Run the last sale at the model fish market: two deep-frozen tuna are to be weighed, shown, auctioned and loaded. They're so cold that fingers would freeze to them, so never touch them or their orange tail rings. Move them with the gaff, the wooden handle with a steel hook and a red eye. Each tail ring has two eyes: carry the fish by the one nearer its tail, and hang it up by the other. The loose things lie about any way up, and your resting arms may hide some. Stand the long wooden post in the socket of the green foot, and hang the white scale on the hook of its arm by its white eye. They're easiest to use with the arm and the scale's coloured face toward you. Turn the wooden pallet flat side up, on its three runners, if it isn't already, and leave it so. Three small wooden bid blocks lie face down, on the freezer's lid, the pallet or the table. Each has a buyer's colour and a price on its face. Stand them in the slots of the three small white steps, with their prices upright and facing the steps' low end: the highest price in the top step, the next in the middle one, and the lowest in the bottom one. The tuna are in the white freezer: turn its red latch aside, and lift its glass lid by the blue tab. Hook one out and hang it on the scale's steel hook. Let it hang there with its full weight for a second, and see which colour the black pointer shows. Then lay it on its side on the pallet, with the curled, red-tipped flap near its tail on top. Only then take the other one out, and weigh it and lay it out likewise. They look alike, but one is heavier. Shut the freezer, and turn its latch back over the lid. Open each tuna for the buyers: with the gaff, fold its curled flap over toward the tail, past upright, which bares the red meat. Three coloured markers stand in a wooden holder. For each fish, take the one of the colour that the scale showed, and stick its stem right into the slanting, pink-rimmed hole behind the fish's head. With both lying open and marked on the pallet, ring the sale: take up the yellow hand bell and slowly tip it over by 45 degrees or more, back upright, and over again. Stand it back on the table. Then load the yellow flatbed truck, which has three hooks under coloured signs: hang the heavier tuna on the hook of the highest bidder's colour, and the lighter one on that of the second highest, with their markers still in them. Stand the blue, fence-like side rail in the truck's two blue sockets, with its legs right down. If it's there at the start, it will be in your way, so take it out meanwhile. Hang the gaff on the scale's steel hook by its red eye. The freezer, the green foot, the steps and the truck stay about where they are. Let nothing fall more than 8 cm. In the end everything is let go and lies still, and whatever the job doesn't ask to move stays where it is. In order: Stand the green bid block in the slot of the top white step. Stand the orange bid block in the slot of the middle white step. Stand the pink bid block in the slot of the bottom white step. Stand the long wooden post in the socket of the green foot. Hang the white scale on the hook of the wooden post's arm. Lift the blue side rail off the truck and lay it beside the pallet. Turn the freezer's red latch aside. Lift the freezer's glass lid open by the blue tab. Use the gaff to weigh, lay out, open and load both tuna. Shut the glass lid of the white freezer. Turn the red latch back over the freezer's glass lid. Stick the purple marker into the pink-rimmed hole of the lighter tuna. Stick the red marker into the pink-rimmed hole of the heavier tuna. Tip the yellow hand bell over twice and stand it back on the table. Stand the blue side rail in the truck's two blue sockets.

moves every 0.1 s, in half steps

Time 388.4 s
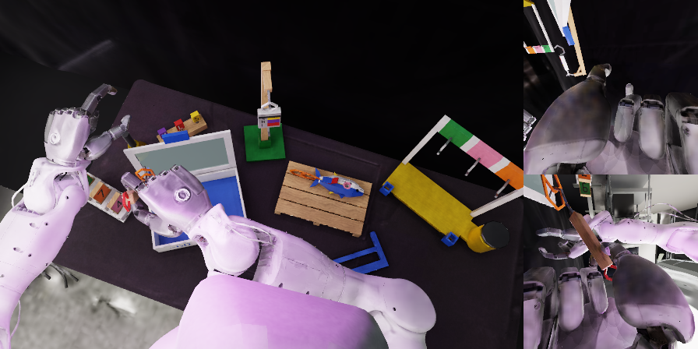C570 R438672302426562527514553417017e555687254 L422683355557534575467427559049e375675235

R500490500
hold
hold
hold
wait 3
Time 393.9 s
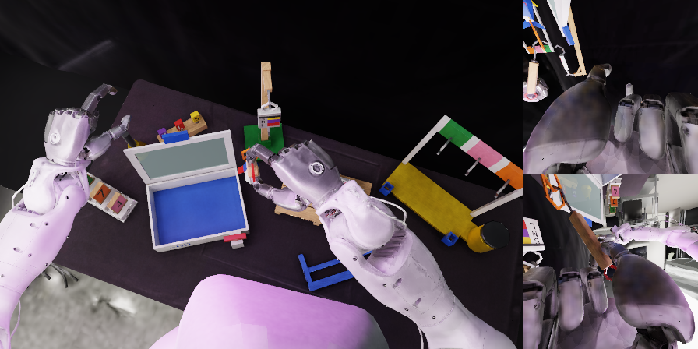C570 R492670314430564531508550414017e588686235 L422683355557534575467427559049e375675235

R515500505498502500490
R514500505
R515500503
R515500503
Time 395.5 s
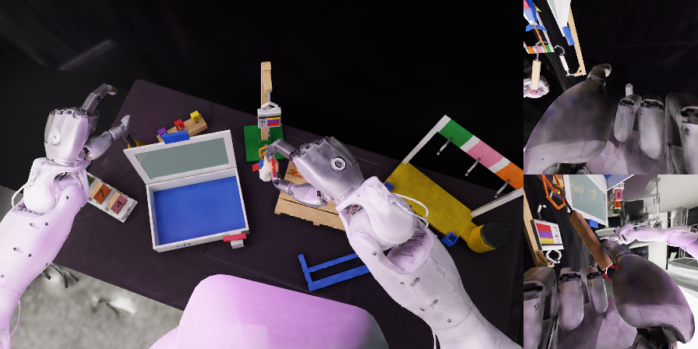C570 R501670316430564532506549413017e592685232 L422683355557534575467427559049e375675235

R507500502
hold
R504500501
R504500501
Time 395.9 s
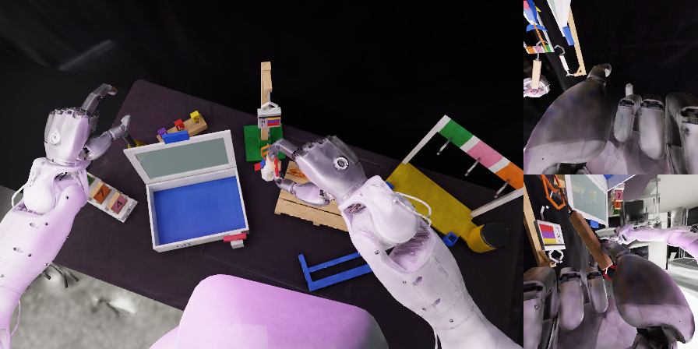C570 R502670317430564532506549413017e592684231 L422683355557534575467427559049e375675235

R506500501
R506500501
hold
hold
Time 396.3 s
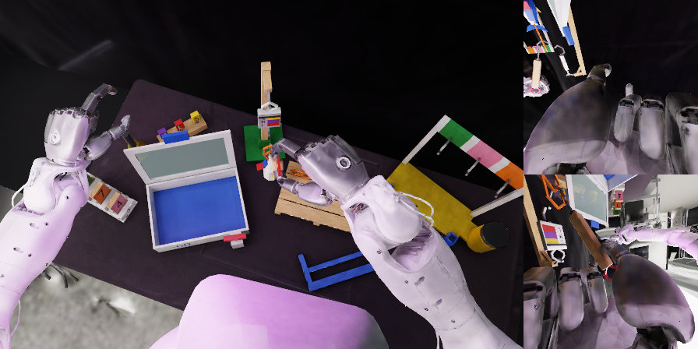C570 R503670317430564532506549413017e592684231 L422683355557534575467427559049e375675235

hold
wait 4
R498498509
R495496515
R496498517
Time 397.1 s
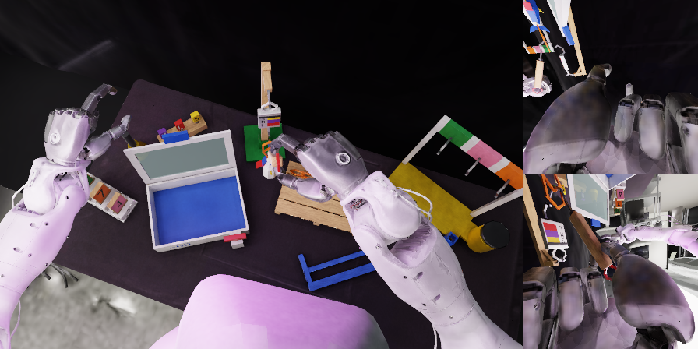C570 R503669319430564532506549413017e592684232 L422683355557534575467427559049e375675235

R496500517
R497500515
R499500513
R497500515
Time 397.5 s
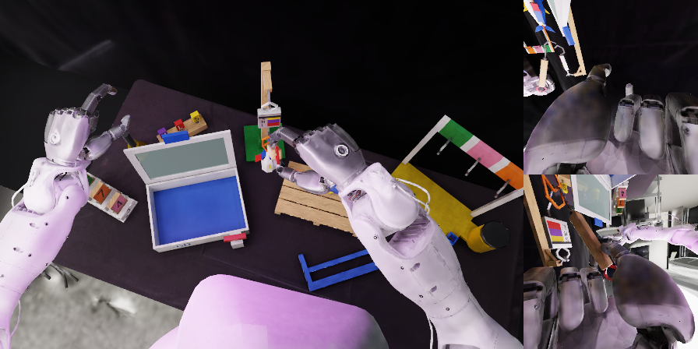C570 R502669323430564532506549413017e590683235 L422683355557534575467427559049e375675235

R496500519
R496500519
R496500517
R497502513
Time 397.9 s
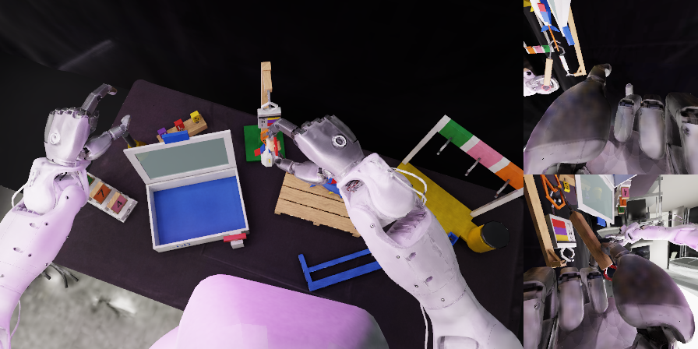C570 R502670326430564532506549413017e588683237 L422683355557534575467427559049e375675235

R498504511
R499508506
R499514502
R498514500
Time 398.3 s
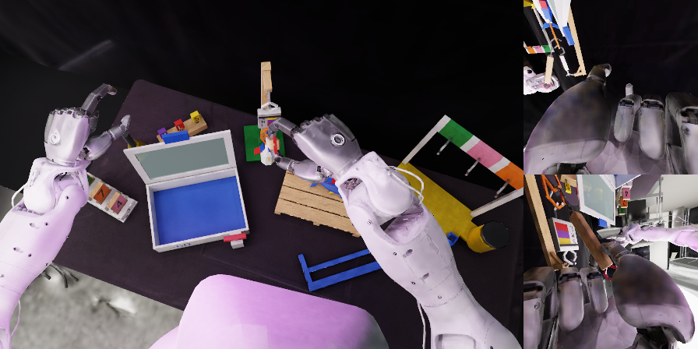C570 R501672328430564532506549413017e588683238 L422683355557534575467427559049e375675235

R500510498
R500512498
R500514500
R500512500
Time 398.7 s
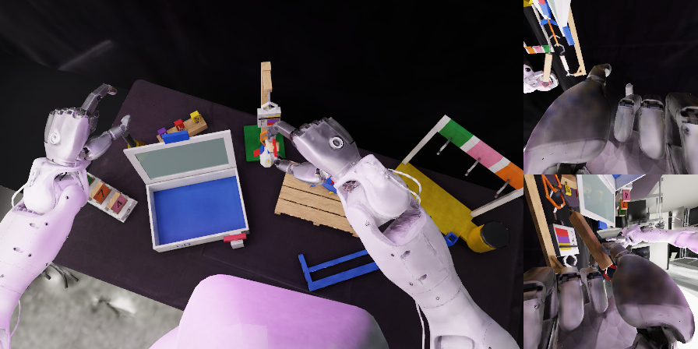C570 R501674327430564532506549413017e588684237 L422683355557534575467427559049e375675235

R500512500
R500512498
R501510498
R500508500
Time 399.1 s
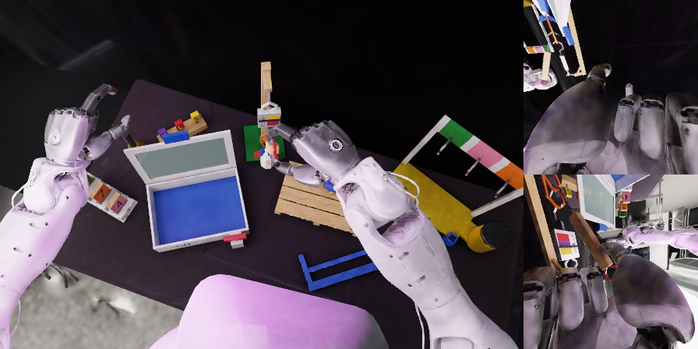C570 R502676327430564532506549413017e588685236 L422683355557534575467427559049e375675235

R500508500
R500508498
R500508500
R500506500
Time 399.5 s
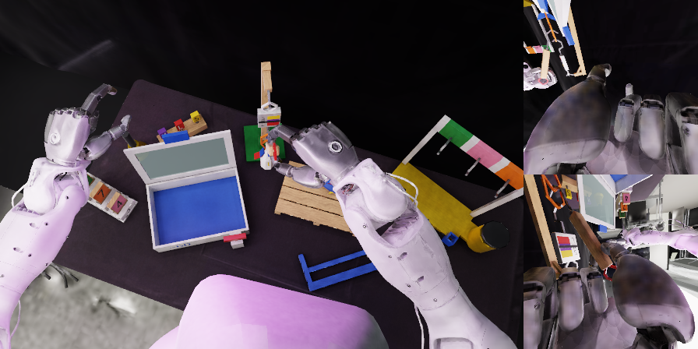C570 R502678327430564532506549413017e588685236 L422683355557534575467427559049e375675235

R500506500
R500508498
R500508498
R500508500
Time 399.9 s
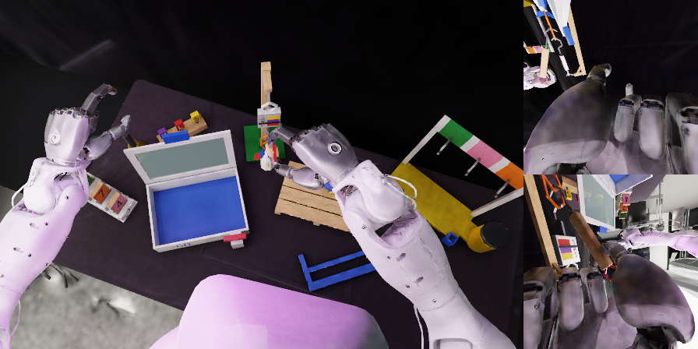C570 R501679327430564532506549413017e588686235 L422683355557534575467427559049e375675235

R500506500
R500506500
R500508500
R500506500
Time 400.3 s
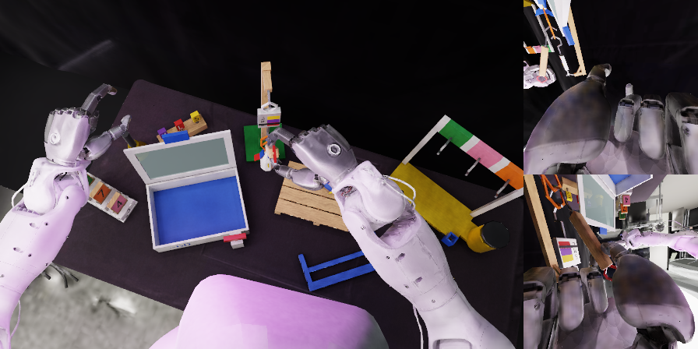C570 R501680327430564532506550413017e588686235 L422683355557534575467427559049e375675235

hold
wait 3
R500504500
R500508500
R500508500
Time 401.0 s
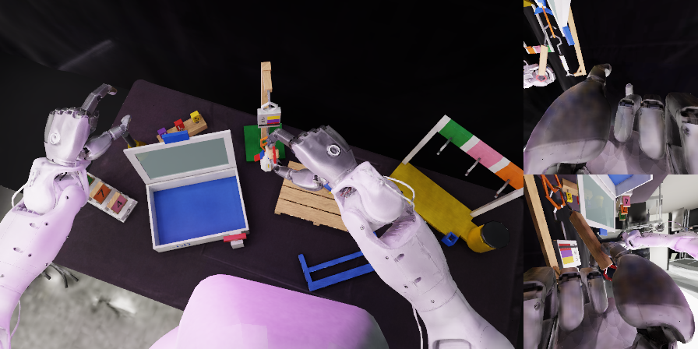C570 R501681327430564532506549413017e588687235 L422683355557534575467427559049e375675235

R500506500
R500506500
R500506500
hold
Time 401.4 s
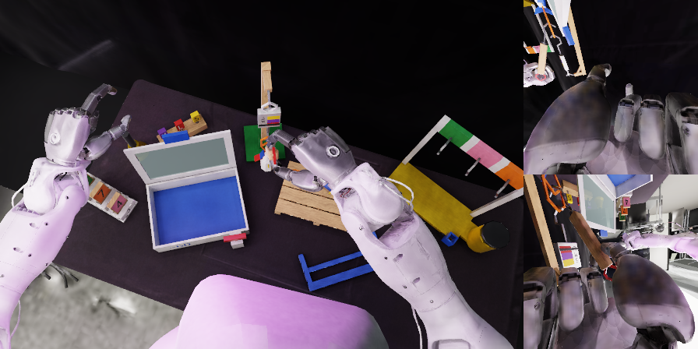C570 R501682327430564532506549413017e587687235 L422683355557534575467427559049e375675235

hold
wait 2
R500504500
R500506500
R500506500
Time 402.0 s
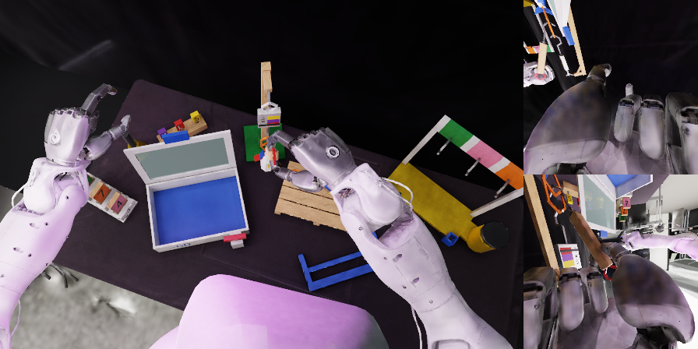C570 R501683327430564532506549413017e587687235 L422683355557534575467427559049e375675235

R500506500
R500506500
hold
hold
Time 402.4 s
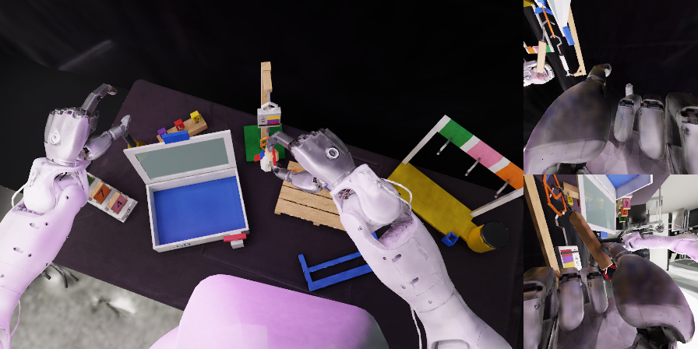C570 R501684327430564532506549413017e587687234 L422683355557534575467427559049e375675235

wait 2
R500494500
R500486500
R500482500
R500484500
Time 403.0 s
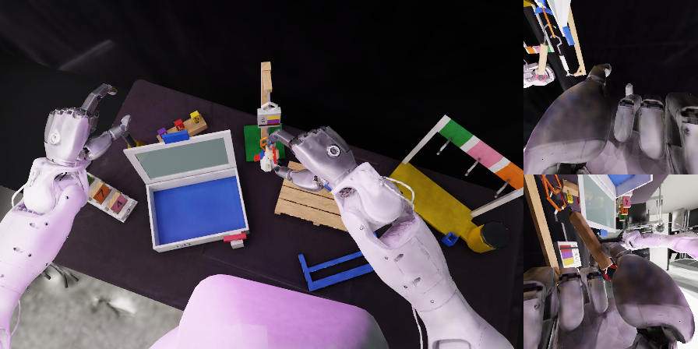C570 R502681327430564532506550413017e588687235 L422683355557534575467427559049e375675235

R500492498
hold
hold
hold
hold
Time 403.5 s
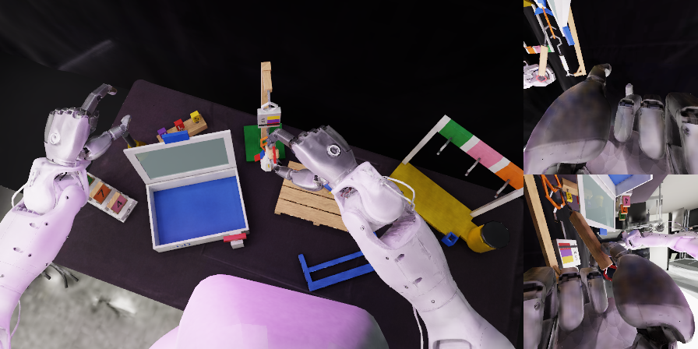C570 R501681327430564532506550413017e588686235 L422683355557534575467427559049e375675235

hold
hold
hold
hold
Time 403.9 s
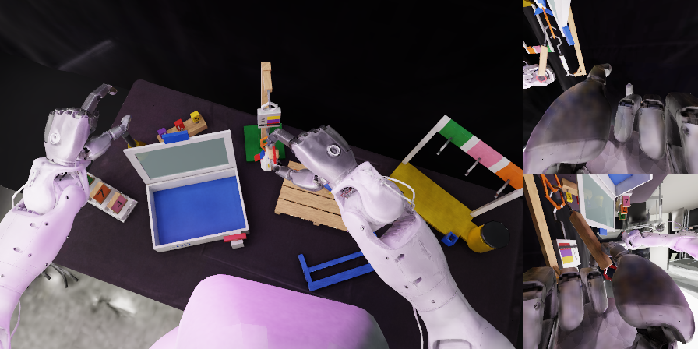C570 R501681327430564532506549413017e588686235 L422683355557534575467427559049e375675235

hold
hold
hold
hold
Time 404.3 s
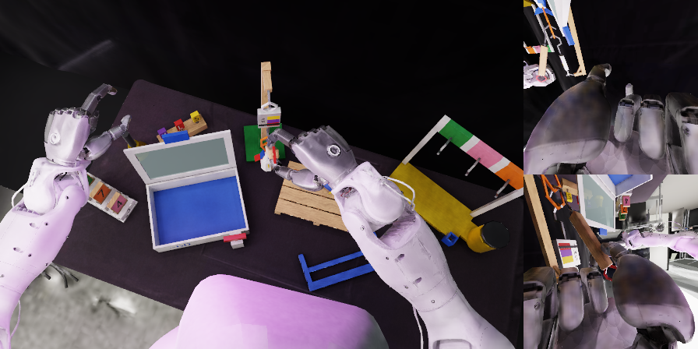C570 R501681327430564532506549413017e588686235 L422683355557534575467427559049e375675235

hold
hold
R500502500
R500506500
R500506502
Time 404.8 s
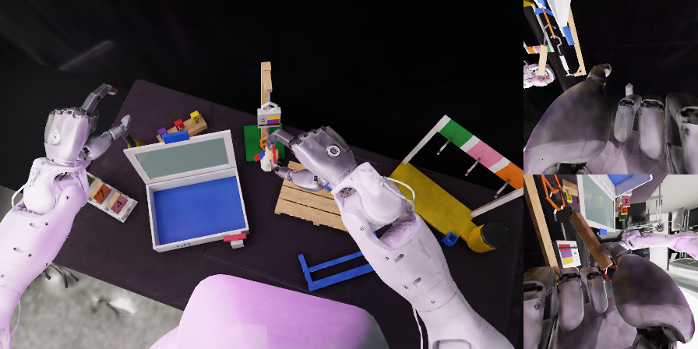C570 R501681327430564532506549413017e588687235 L422683355557534575467427559049e375675235

R500506502
R500506500
R500506500
R500506500
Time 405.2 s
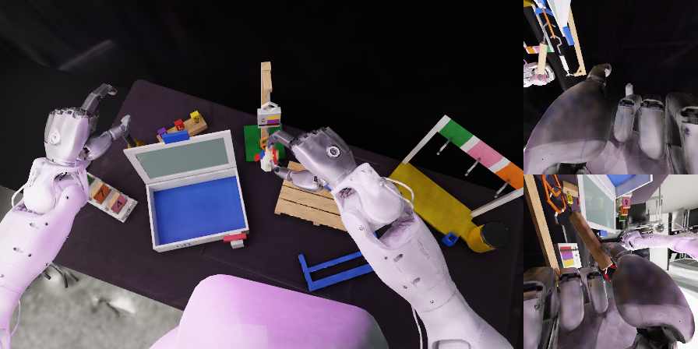C570 R502682327430564532506549413017e588687235 L422683355557534575467427559049e375675235

R500508500
R500508500
R500504500
hold
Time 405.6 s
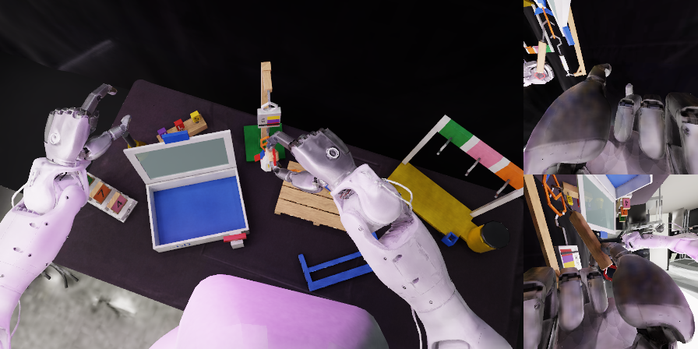C570 R502684327430564532506549413017e587687234 L422683355557534575467427559049e375675235

hold
hold
hold
hold
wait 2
